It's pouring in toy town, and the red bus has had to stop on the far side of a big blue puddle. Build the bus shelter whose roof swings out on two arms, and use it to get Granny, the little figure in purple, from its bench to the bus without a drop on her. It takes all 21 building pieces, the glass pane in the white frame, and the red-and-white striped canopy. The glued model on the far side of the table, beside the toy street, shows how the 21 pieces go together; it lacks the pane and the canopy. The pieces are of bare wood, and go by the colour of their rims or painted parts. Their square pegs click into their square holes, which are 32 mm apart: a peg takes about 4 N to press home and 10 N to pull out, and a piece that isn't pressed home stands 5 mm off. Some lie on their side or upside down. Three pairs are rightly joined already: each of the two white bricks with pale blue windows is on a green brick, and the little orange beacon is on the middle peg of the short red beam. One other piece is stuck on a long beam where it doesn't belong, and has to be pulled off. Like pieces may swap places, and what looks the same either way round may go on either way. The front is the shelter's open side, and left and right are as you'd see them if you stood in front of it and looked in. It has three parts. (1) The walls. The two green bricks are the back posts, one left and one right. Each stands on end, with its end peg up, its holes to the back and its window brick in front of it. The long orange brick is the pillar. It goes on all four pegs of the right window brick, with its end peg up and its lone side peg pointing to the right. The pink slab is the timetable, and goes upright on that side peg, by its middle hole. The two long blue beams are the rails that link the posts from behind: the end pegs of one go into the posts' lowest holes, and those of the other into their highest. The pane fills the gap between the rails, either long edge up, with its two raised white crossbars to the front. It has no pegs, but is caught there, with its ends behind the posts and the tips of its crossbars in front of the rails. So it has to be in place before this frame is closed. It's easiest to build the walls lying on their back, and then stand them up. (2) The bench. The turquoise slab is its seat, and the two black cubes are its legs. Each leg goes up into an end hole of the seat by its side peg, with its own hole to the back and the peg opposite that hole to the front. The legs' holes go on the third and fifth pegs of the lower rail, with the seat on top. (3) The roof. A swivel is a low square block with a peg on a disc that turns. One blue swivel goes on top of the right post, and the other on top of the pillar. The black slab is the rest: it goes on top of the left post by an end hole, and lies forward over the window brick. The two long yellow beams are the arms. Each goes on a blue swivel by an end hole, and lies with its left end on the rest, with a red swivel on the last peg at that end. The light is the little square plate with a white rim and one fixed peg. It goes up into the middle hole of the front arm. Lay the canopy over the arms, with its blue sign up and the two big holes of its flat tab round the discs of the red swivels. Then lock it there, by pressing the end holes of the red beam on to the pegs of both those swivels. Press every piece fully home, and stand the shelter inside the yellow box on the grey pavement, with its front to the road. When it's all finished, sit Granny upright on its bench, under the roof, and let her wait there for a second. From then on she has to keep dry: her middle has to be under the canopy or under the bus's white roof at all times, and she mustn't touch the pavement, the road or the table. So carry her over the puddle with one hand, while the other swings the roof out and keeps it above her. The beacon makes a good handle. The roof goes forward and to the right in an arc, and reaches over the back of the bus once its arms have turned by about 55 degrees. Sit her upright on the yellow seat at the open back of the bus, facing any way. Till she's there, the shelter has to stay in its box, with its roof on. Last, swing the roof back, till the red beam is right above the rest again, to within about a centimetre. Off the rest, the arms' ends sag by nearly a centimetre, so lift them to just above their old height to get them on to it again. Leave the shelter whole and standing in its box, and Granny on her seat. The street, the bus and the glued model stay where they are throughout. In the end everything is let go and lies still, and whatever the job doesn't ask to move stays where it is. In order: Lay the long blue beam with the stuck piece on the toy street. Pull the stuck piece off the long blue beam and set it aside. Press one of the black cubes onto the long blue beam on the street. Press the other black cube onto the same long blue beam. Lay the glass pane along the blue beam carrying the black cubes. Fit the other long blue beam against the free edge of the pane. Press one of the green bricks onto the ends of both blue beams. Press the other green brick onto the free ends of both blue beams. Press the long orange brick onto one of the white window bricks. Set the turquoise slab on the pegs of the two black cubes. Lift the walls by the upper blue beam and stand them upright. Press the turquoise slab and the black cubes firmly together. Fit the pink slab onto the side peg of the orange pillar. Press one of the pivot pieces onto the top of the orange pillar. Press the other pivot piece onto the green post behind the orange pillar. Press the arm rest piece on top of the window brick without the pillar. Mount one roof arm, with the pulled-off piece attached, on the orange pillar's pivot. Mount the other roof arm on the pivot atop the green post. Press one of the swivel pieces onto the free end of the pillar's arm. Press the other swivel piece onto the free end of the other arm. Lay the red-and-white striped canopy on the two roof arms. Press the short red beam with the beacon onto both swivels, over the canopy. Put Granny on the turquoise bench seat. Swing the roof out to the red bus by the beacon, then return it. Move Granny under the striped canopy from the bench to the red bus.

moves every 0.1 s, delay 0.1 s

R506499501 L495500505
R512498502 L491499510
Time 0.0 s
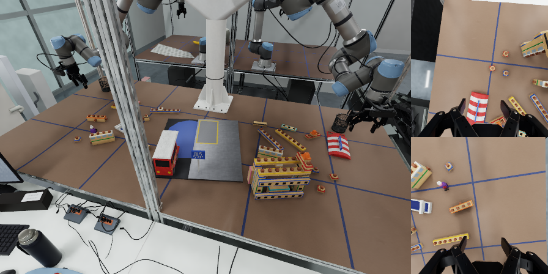C539 R288664583506599510411501545087 L681657443505600498402505521088

R527496504499498501500 L480499521
R539494505498497501500 L471498531500501501500
R557492508497496501500 L458498545501502501500
R572489509497495501500 L447497556501503501500
R585487511497495501500 L438496566501503501500
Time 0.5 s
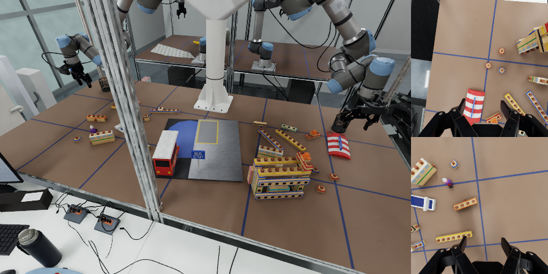C539 R297663584505599509410501544087 L674657450504600498403505522088

R594485512496494502500 L432496572501503502500
R599484513496494502500 L429495576501503502500
R601484514496494502500 L427495578501503502500
R602484514496494502500 L427494579501503502500
R601484514496494502500 L426494579501503502500
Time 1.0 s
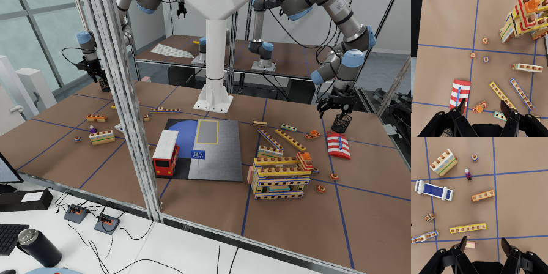C539 R324659587503600505408500538087 L654656471503600499403503525088

R595484514496494501500 L426494579501503502500
R588485513496494501500 L427494579501503502500
R575487511497495501500 L431495574501503501500
R564489509497496501500 L436495569500503501500
R549491507498497501500 L445496560
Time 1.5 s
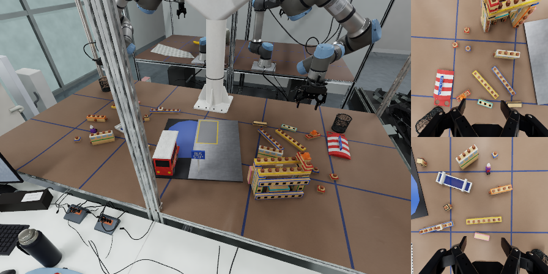C539 R351655591500600502406500533087 L633654494501600500404501528088

R537493505498498500500 L453496551500502501500
R525495503 L464497539
R515497502 L473497529
R508498501 L482498519
R504499501 L489498511
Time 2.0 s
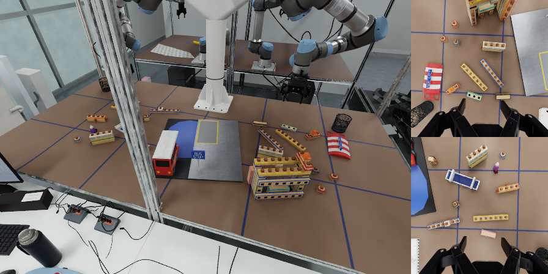C539 R362654592500600500405500531087 L619654509501600500405501530088

R502499500 L494499506
L497499503
L499499502
hold
hold
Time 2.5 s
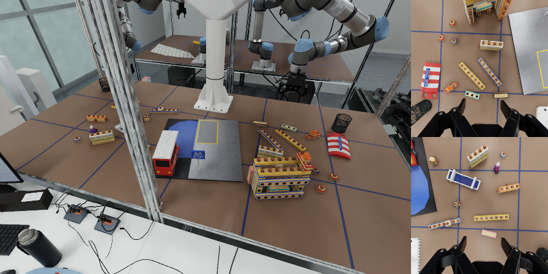C539 R363653592500600500405500531087 L617653511500600500405500530088

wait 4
R503502500501497501466
R507504500501495501466
R515509499503489503466
R523513498504484503490
R533520497506477505477
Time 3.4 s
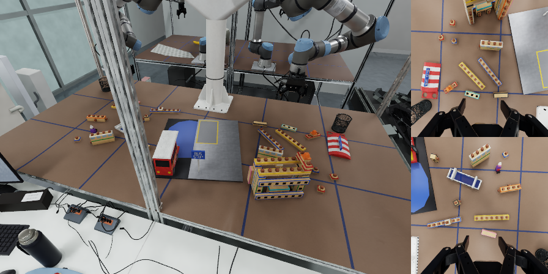C539 R364654592499600501404499527069 L617653511500600500405500530088

R541525496508471506491
R552531495510464507500
R560536494512458508500
R567540493513454509500
R572543493514450509500
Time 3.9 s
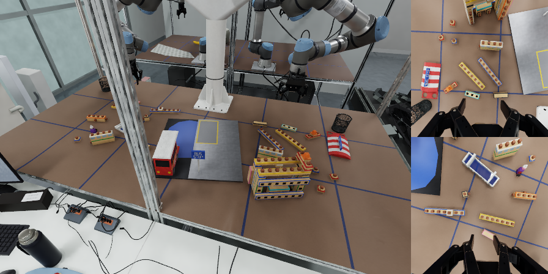C539 R377662591491599508400492495053 L618653511500600500405500530088

R575544493514449510500
R575545494515448510500
R576545494515447510500
R576545494515447510500
R576545493515447510500
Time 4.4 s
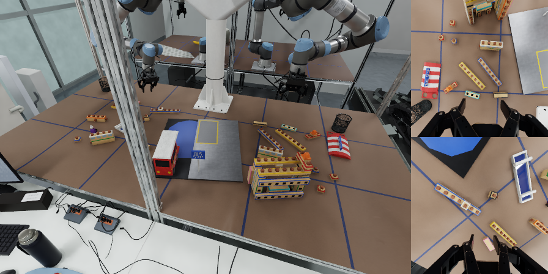C539 R398675588475596514418487444053 L618653511500600500405500530088

R575545493515448510500
R571542493514451510500
R567539494513454509500
R560534494511459508500
R554531495510463507500
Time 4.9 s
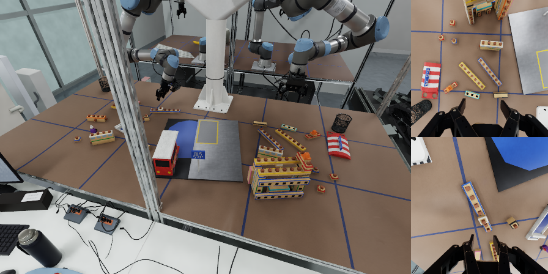C539 R420688586459591510459492409053 L618653511500600500405500530088

R545526496509469506500
R538522496507474505500
R529517497506480504500
R522513498504485503500
R514508499503491502500
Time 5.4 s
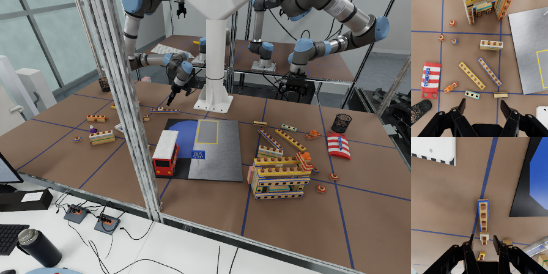C539 R433696584451587504489498401053 L618653511500600500405500530088

R509505500502494502500
R505503500501497501500
R502502500
hold
hold
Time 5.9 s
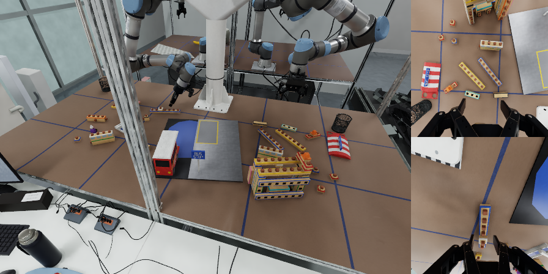C539 R435697584450587502495500400053 L618653511500600500405500530088

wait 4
R497506499
R493512499
R487522498
R481530498
R480530498
R482528498
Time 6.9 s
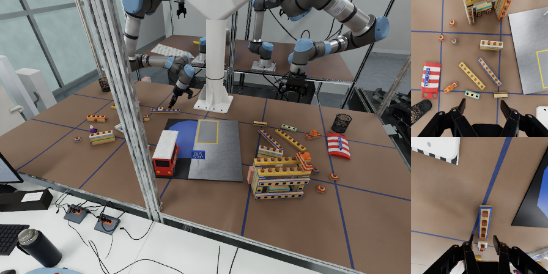C539 R434702584450587502496500400053 L618653511500600500405500530088

R485523499
R488518499
R491513500
R493509500
R495504500500500500460
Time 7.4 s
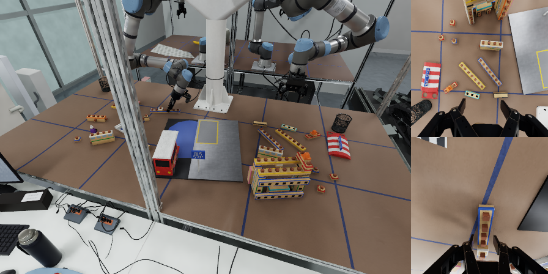C539 R430709583450587502496500400053 L618653511500600500405500530088

R497501500500500500460
R498500500500500500460
hold
R499499499500500500460
R499499499500500500468
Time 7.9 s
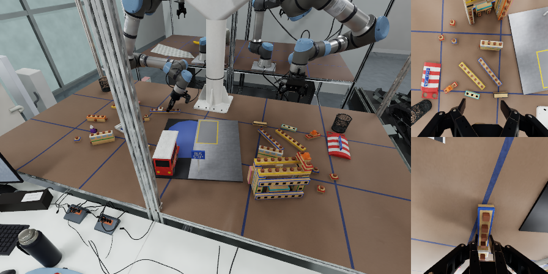C539 R429710584450587502496500400031 L618653511500600500405500530088

R499499499500500500468
R499499499500500500468
hold
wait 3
R499492500 L497500498500503500466
R500486500 L494500497499506499466
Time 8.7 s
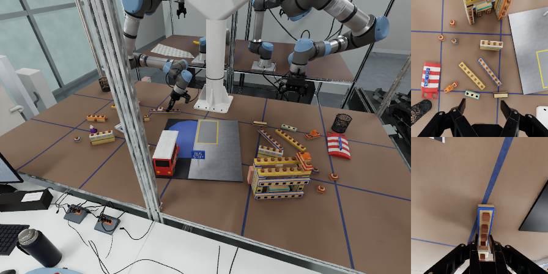C539 R429710583450587502496500400031 L618653511500600500405500530088

R504480497500502500490 L487500494498513498466
R508476495500504500490 L482501491497519497490
R518480488500509500490 L473500488496528495477
R526485482500514500490 L466500486495535494491
R539490472500520500490 L460500485495542491500
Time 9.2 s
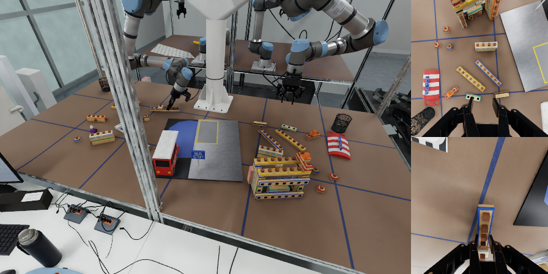C539 R431704582450587504493500400031 L613654509503600498410503544054

R549495465500525500490 L456501485495548489500
R563497455500532500490 L455503487496551487500
R573498448500537500490 L456505489497553485500
R581498442500541500490 L460509492498553483500
R586498438500543500490 L463512495499553481500
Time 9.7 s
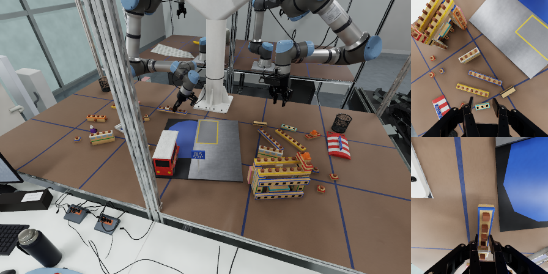C539 R446703571453587517466500406031 L601654505511599489443515581054

R589498436500544500490 L468518499501553479500
R591498435500545500490 L471522502502552477500
R592498434500545500490 L473527507504552476500
R592497434500546500490 L474531511505551476500
R592497434500546500490 L473536517506551476500
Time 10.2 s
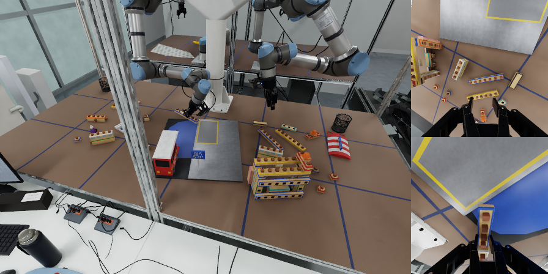C539 R472703552466587536428500431031 L591660505524595480497521598054

R592497434500546500490 L471539521507551476500
R589497436500544500490 L465544527508551477500
R586497438500543500490 L459547531509552478500
R578497443500539500490 L449549537509552481500
R571498448501535500490 L441551542509553484500
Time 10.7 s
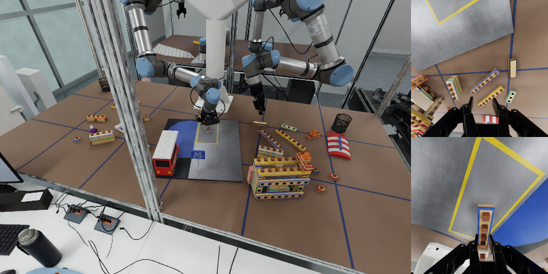C539 R499703532486587547404500471031 L581672511533590471551508585054

R561498456501530500490 L431550545508552488500
R552498463501525500490 L424549547507551491500
R540504472500519500490 L417543545505549494500
R531509478500515500490 L412538543503548497500
R520514486500510500490 L410528537501544500500
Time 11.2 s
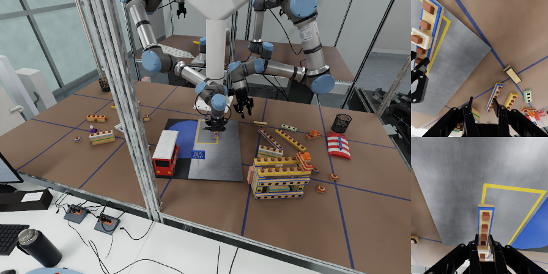C539 R516703519500587550400500501031 L561686524526589462588494547054

R513517491500506500490 L411520532499540502500
R507513495500503500490 L417511525497534504500
R504509498 L423505519496530504500
R503505500 L434500514496524504500
R503502501 L443497510496520504500
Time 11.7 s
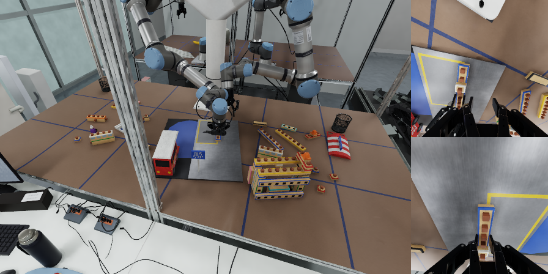C539 R519707516503587550400500507031 L535692534507589454600496509054

R503501501 L456496507496515504500
R503500502 L467496505497511503500
R503500502 L479498503498507502500
R502500502 L487499501499504501500
L493500500
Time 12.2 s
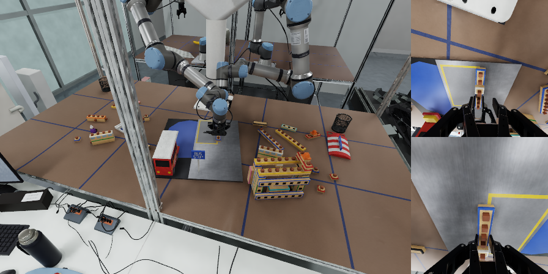C539 R520707516504587550400500507031 L523691536497587451600500494054

L497500500
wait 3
R500501499
R499502499
R499503499
R499503499
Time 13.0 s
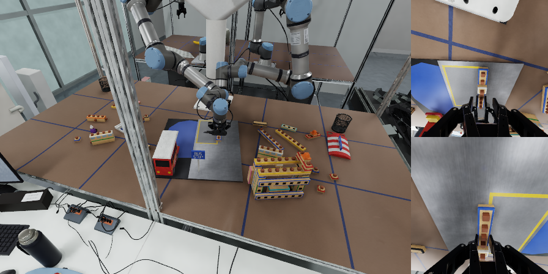C539 R520707517504587550400500507031 L522691536496587451600500492054

R500500500
hold
R499499500
R499498500
R498499501
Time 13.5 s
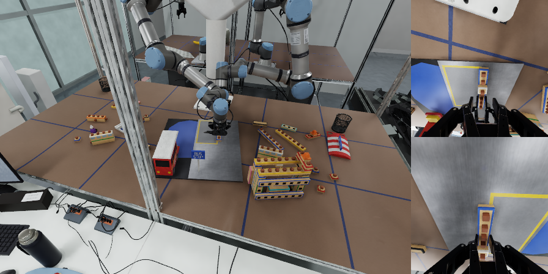C539 R521707517504587550400500507031 L522691536496587451600500492054

R497500501
R497501500
R497501500
R497502500
R498502500
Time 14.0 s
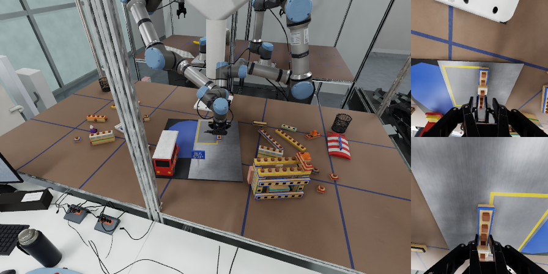C539 R521707517504587550400500507031 L522691536496587451600500492054

R498501500
hold
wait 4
L499505498
L499510496
L499520492
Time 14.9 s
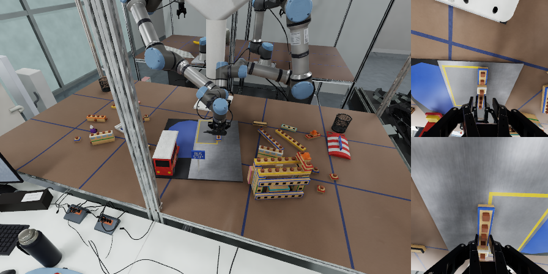C539 R520707517504587550400500507031 L522691536496587451600500492054

L499529489499500499500
L499530488
L499529487
L499524489
L500520490
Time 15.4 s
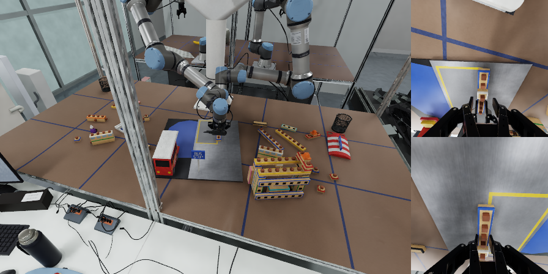C539 R520707517504587550400500507031 L521698533497587450600500492054

L500515492
L500513493
L500509495
L500507496
L500504498500500500460
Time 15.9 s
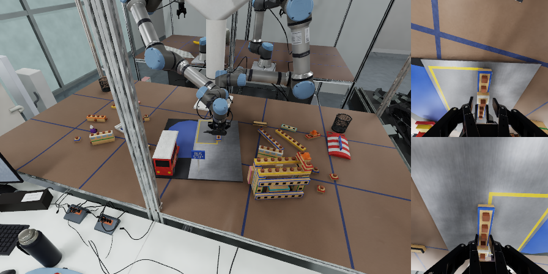C539 R520707517504587550400500507031 L521703531497586450600499492054

L500501500500500500460
L500500500500500500460
hold
L501500501500500500460
L500500501500500500470
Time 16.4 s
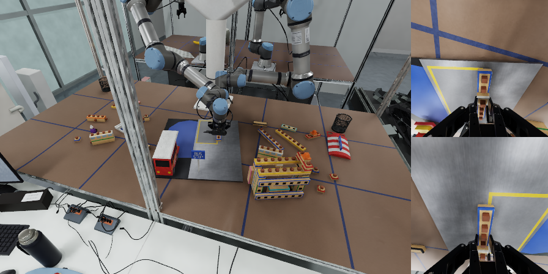C539 R520707517504587550400500507031 L521703530497586450600499492031

L500500501500500500470
L500500500500500500470
L500498500
L500496500
L500494500
L500492500
L499491500
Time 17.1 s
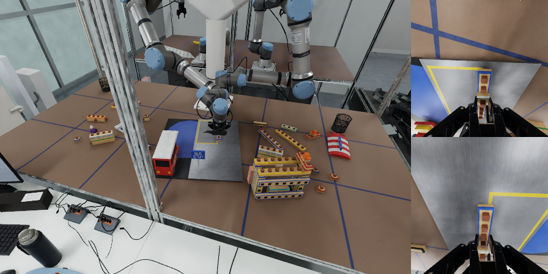C539 R520707517504587550400500507031 L521703530497586450600499493031

L499490500
R498502500 L498486500
R498502500 L498483501
R498503500 L497481501
R498502500 L498481501
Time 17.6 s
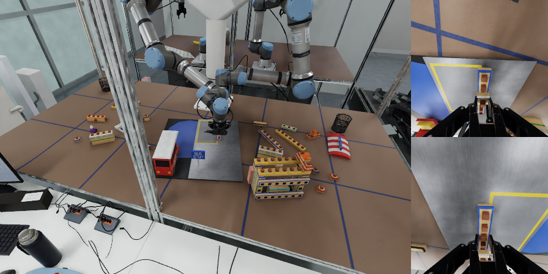C539 R520706517504587550400500507031 L521700530497586450600499493031

R498502500 L498485501
R498502500 L499490500
R498502500 L499494500
R499502500 L499496499
R499501500 L499498499
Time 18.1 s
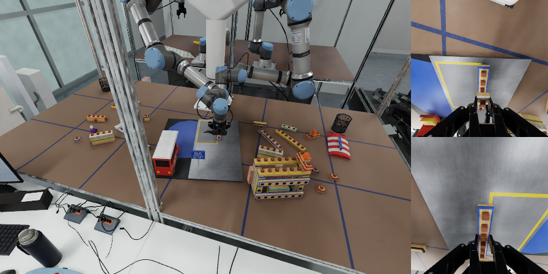C539 R520707517504587550400500507031 L521696531497586450600499493031

L499498499
L499499499
hold
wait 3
R500499500500500500514
R501499500500500500514
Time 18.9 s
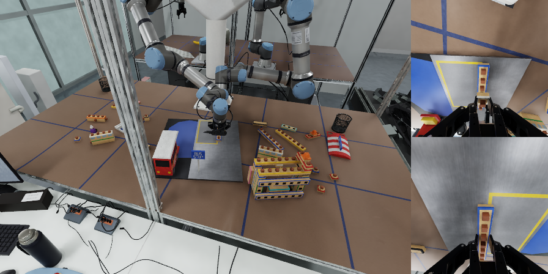C539 R520707517503587550400500507031 L521695530497586450600499493031

R501499500500500500514
R500500500500500500514
R500500500500500500513
hold
hold
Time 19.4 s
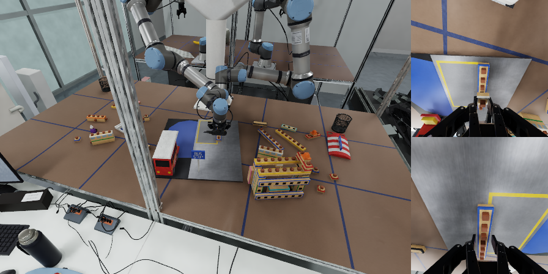C539 R520707517503587550400500507045 L521695530497586450600500492031

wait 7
R500494497
R500488493
R498478488
R497469483
R490469486499503500508
R483472491498505501508
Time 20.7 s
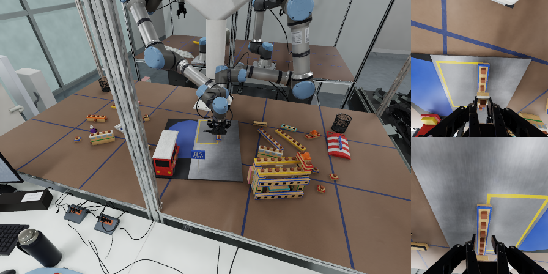C539 R519703515503587550400500507045 L521695530497586450600499493031

R469481500497509502508
R455490510496513504508
R438495519494517505500
R425497526493521506500
R413498532492524507500 L497498501504499500490
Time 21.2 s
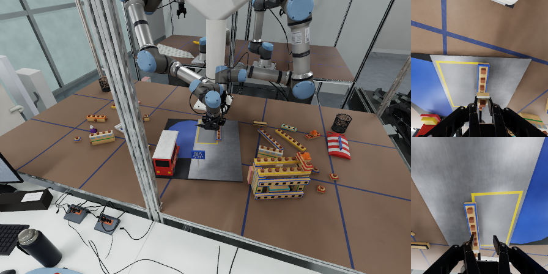C539 R510698515506588546402498517053 L521696530497586450600499493031

R404499536491527508500 L495497501507498500490
R399499538490528509500 L490493502515496500490
R396498539490529509500 L485489502521494501490
R395498539490530509500 L477484504530491501490
R395498539490530509500 L471481505536488501490
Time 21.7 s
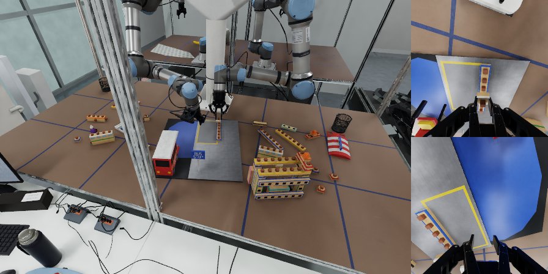C539 R482698526510593536410493544053 L519695531498591459600500496031

R395498539490530509500 L459480507537483502490
R396498539490530509500 L448480508535478503490
R396498539489530509500 L431483508526470504490
R396498539489530508500 L417487509518463504490
R396498539489530508500 L405491509510458503490
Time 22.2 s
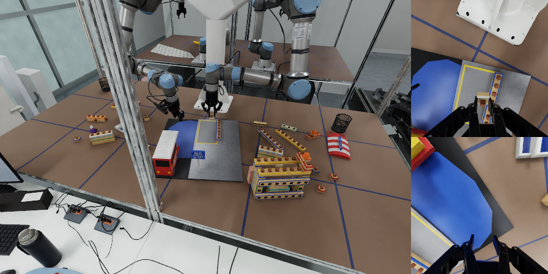C539 R451698537510597523429491570053 L507690533501600493599500515031

R395497539489529508500 L398494509505454502490
R398497539490529508500 L399497509501455500490
R400497538490528508500 L402500508498457498490
R408497535491526508500 L415508507493462493490
R415498532492524507500 L426515507488467488490
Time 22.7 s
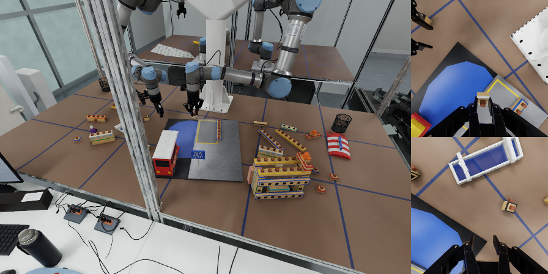C539 R420697549506599510454494589053 L478689536502600499582499557031

R428498526493520506500 L441524506482473482490
R439498522494517505500 L452531504478478476490
R454499517495513504500 L463532504477483474490
R465499513496510503500 L471531503477487473490
R477499508497507502500 L479530503481491478490
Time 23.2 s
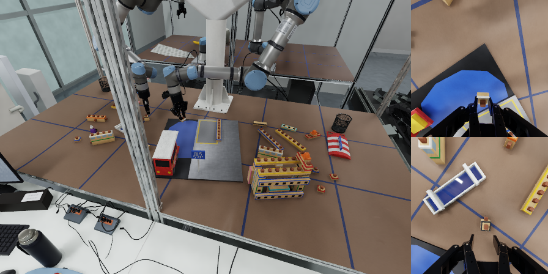C539 R399697557501600502473498596053 L460698537523596484563498578031

R486499505498504501500 L485529502485493482490
R493500502 L490526502490496488490
R496500501 L494524501494498493490
L496516501497499496490
L497510501
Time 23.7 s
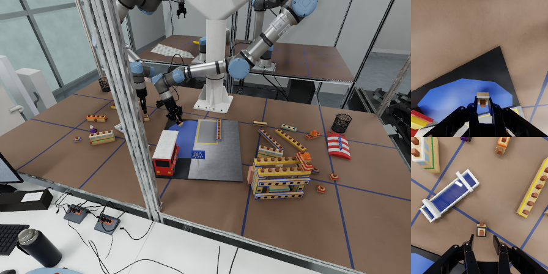C539 R395697559500600500477500597053 L456707538541587472557499582030

L498505501
L498502501
L498500501
L497499501
L497499501
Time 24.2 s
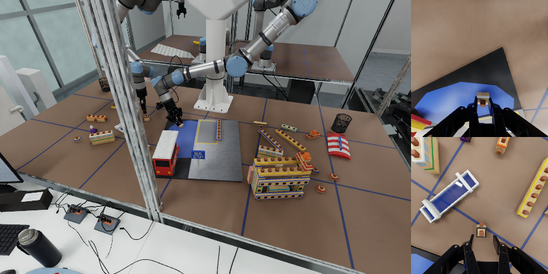C539 R394697559500600500477500597053 L456709538542586472556499583030

L498499501
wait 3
L500500500
L500501499
L500502499
L500502499
L500503499
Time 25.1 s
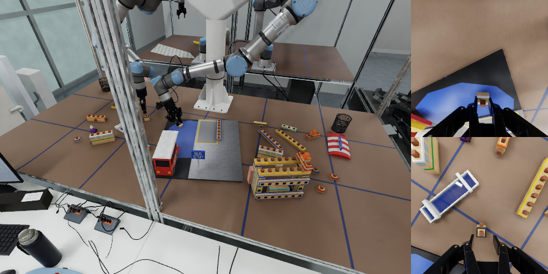C539 R394697559500600500477500597053 L456709538542586472557499582030

L501503499
L500500500
hold
L501499500
hold
L501499500500500500516
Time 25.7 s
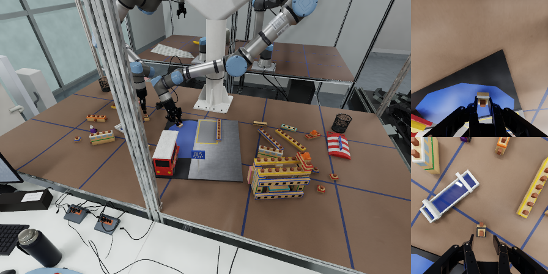C539 R394697559500600500477500597053 L455709538542586472557499582031

L501500500500500500516
L502501500500500500516
L502502499500500500516
L502502500500500500515
hold
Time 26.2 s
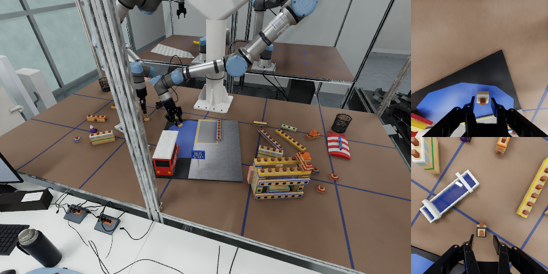C539 R394697559500600500477500597053 L455708538542587472557500582046

hold
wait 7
L496493502
L493487504
L490477506
L487469508
